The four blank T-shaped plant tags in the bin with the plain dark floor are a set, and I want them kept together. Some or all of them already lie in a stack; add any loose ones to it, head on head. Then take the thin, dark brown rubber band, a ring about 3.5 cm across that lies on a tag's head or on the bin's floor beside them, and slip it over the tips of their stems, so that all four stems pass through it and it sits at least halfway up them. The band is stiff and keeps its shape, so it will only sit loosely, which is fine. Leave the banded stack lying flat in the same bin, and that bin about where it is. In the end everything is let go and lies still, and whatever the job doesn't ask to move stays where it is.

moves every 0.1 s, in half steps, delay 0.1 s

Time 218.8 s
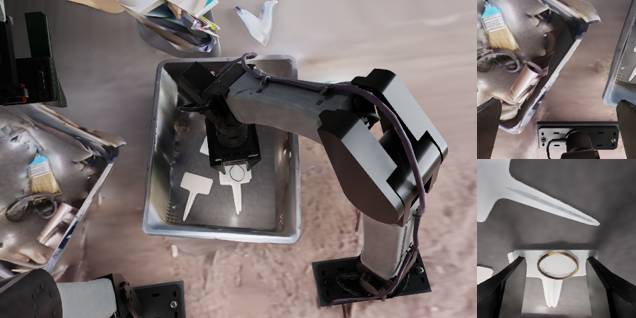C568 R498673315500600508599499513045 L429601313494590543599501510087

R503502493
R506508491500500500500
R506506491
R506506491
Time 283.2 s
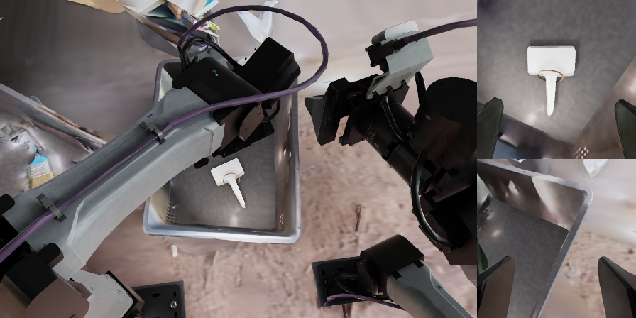C568 R532609322457526587590508542064 L493640316482588544590496544084

hold
hold
hold
hold
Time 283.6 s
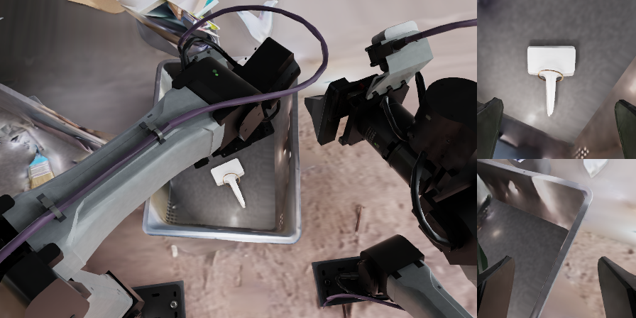C568 R532609322457526587590508542064 L493640316482588544590496544084

done
